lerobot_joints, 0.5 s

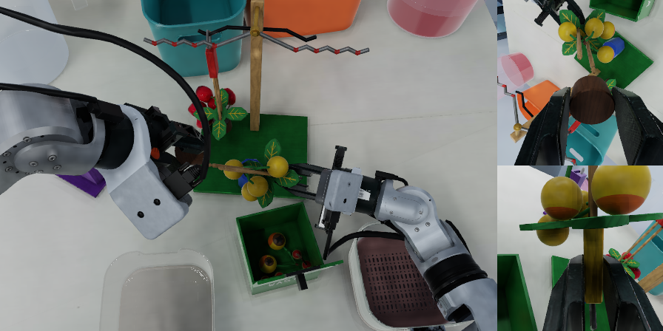R joints -40 -61 39 19 42 -32 46, 338 -99 140, 40 91 -13, 82 -30 49, 12. L joints -141 60 -113 13 -37 -36 -52, 302 9 281, 26 -54 -80, -24 77 -60, 32. Camera 80 -32 682, 45 -4 -89, -9 -100 0
{"right_j1.pos": -40.0, "right_j2.pos": -61.0, "right_j3.pos": 38.6, "right_j4.pos": 19.0, "right_j5.pos": 42.1, "right_j6.pos": -32.1, "right_j7.pos": 46.0, "right_grip.pos": 14, "left_j1.pos": -141.0, "left_j2.pos": 59.8, "left_j3.pos": -113.0, "left_j4.pos": 13.0, "left_j5.pos": -37.2, "left_j6.pos": -35.9, "left_j7.pos": -52.5, "left_grip.pos": 38}

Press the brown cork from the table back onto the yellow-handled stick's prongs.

{"right_j1.pos": -40.0, "right_j2.pos": -61.0, "right_j3.pos": 38.6, "right_j4.pos": 19.0, "right_j5.pos": 42.1, "right_j6.pos": -32.1, "right_j7.pos": 46.0, "right_grip.pos": 0, "left_j1.pos": -141.0, "left_j2.pos": 59.8, "left_j3.pos": -112.4, "left_j4.pos": 12.4, "left_j5.pos": -37.1, "left_j6.pos": -35.4, "left_j7.pos": -51.9, "left_grip.pos": 15}
